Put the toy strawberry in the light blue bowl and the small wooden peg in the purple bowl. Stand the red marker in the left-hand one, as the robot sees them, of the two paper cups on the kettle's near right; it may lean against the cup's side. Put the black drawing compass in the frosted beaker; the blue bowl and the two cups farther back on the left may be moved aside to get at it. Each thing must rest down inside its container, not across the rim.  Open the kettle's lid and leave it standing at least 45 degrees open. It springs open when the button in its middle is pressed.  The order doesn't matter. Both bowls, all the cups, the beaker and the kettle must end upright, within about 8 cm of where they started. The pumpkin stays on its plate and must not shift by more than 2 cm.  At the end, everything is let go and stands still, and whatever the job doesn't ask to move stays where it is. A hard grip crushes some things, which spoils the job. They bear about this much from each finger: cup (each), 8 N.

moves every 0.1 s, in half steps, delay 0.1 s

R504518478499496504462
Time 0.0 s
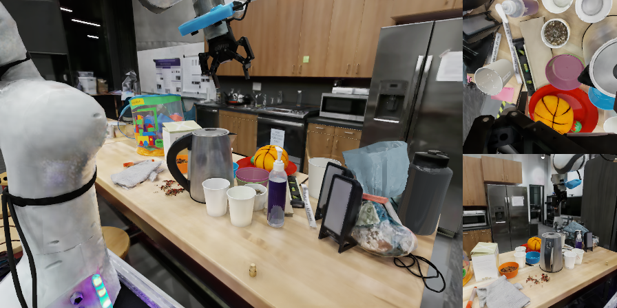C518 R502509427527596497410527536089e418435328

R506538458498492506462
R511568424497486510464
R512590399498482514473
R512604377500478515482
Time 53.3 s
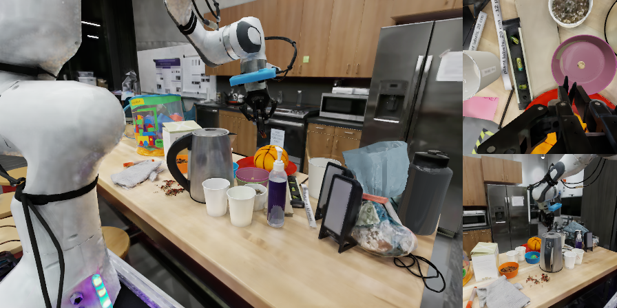C518 R532545445511597477404517523014e447445375

R668488470474436526490
R668506472476436526490
R653528481478440525490
R638542489481444524490
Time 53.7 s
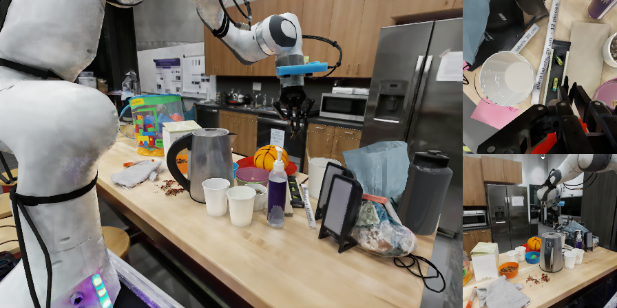C518 R556544432508594467400505492014e458454382

R611552504484452520490e592600551
R590554513489460518490
R564548522492470512490
R547538526494478507490
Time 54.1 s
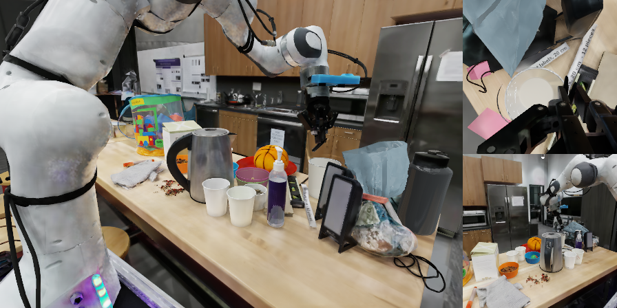C518 R570552427506592462404495473014e469463387

R527522530497484503490
R513508535498490501490
R507498533500492500490
R506494531500492500490
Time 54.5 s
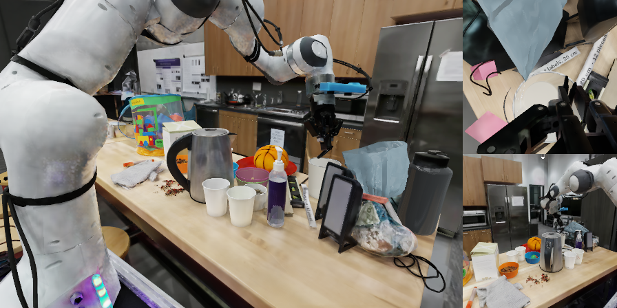C518 R573555427506592460405493470014e472468389

R506496529500494500490
R505496528500494500490
R506498524
R505500518
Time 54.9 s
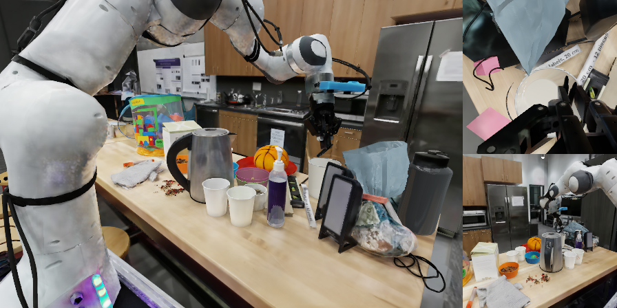C518 R573555429507592461406493468014e472469389

R503502511
R501502504
hold
hold
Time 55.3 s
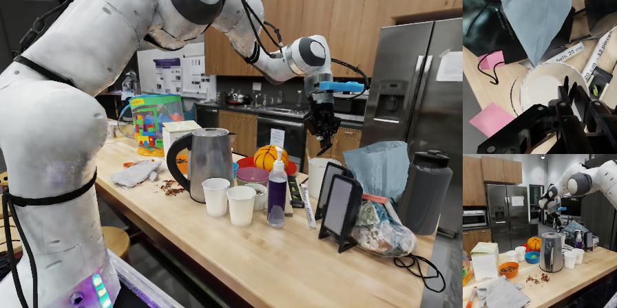C518 R574555431507591460406493467014e473470390

hold
hold
hold
hold
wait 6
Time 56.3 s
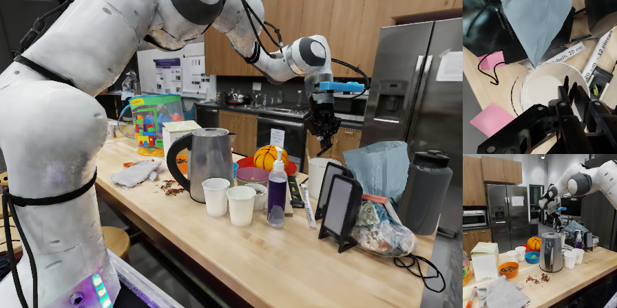C518 R574555431507592460406493467014e473470390

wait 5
R498532499
R498564499
R500588500
R507602504
R510598507
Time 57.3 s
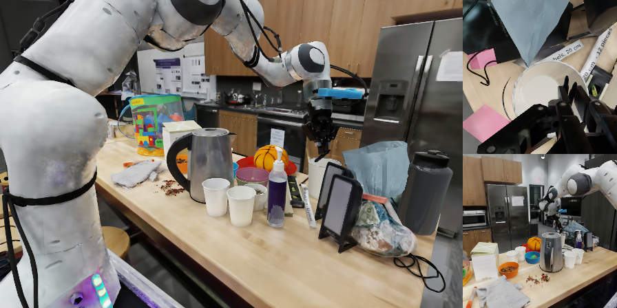C518 R572563429505591460406491467014e473471391

R512588510
R513570512
R513554514
R512538516504502495490
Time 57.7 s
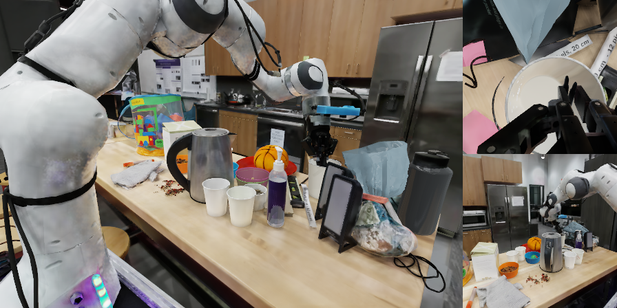C518 R572573429505591459406490466014e474474393

R512528516504502495490
R512520516504504495490
R513518514504504495490
R513518514504504495490
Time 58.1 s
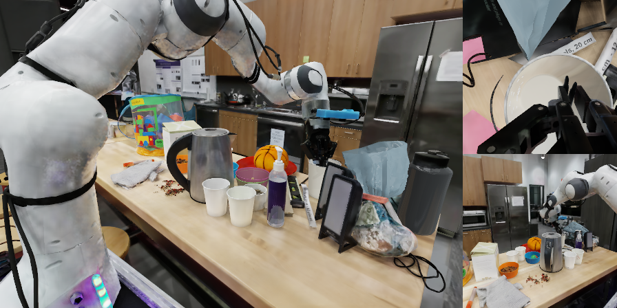C518 R572575429506591460407491466014e474475393

R513518514504504495490
R511516511
R510512509
R509506505
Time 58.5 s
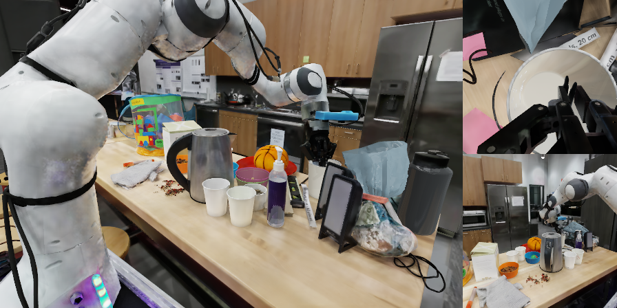C518 R573577430506592461406492467014e475476393

R508500502
R508498502
R504500501
hold
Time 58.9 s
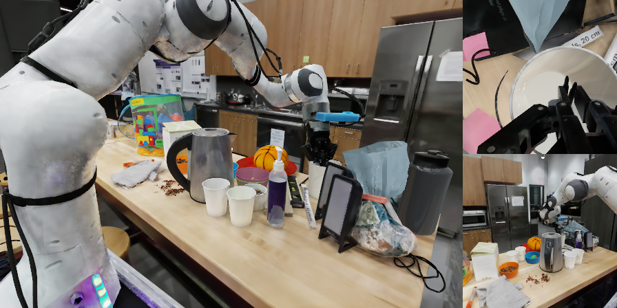C518 R574577431507592461406493467014e475476393

hold
hold
hold
hold
R499498498498498501514
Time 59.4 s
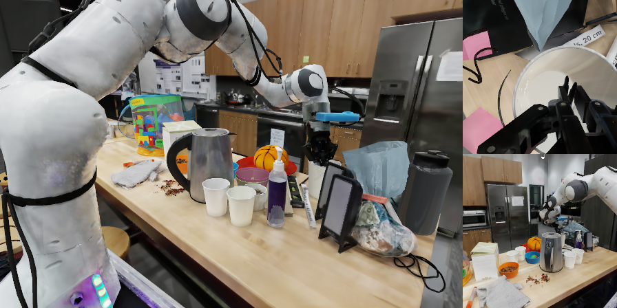C518 R574577431507592461406493467014e475477393

R499496498498498501506
R499496498498498501506
R499496496
R499496496
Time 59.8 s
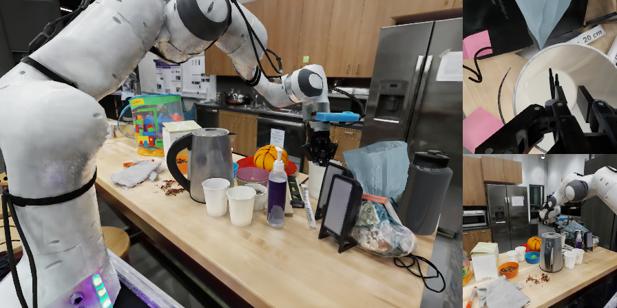C518 R574577431507592461406493467020e475477393

R499496496
R499496496
R499496498
hold
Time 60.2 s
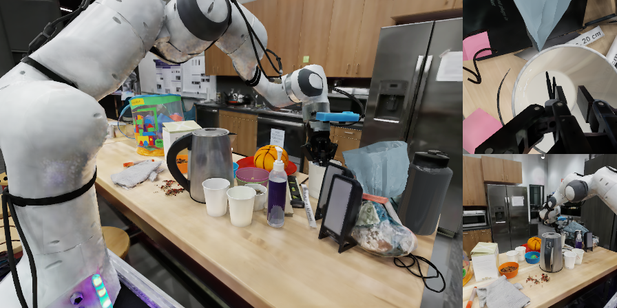C518 R574577431507592461406493467020e475477393

hold
hold
hold
R497470503
R495440505
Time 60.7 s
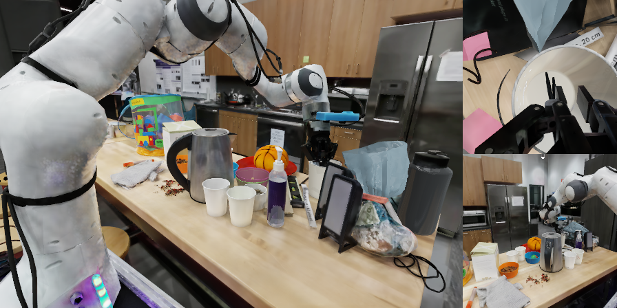C518 R574575431507591460406492467020e475476393

R465420519503504497500
R433408531508508494500
R385428549511516491517
R343452556514524487517
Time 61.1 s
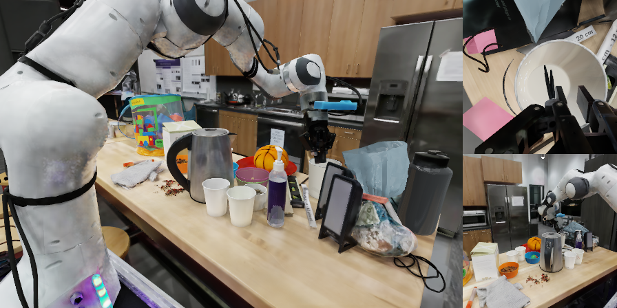C518 R570566437508592463405495468022e471471393

R314478556516528486515
R306494554519530485506
R308502548521530483500
R311504543523532484500
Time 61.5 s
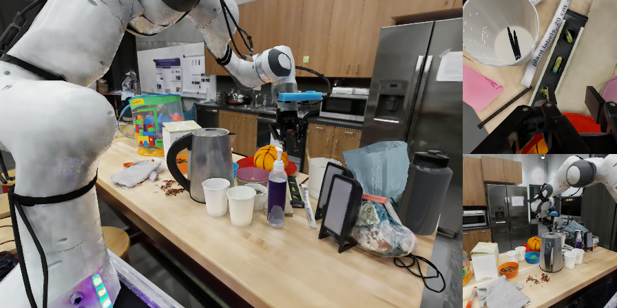C518 R544563450510594468402503479037e458461391

R314506539525532484500
R314506539527534485500
R314510539527534485500
R314512539527534485500
